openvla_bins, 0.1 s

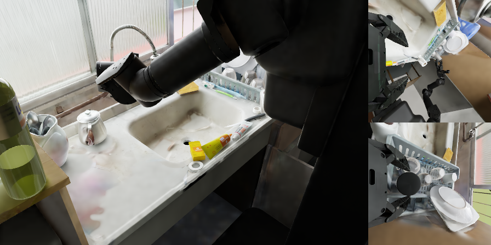R 426 -256 1363, -49 43 76, 59 -48 65, 84. L -1 -134 1089, 92 -1 39, 37 -29 -88, 95. Camera 817, 0 -81 -58

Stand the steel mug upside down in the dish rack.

130 119 119 127 128 128 228 128 128 128 128 128 128 254
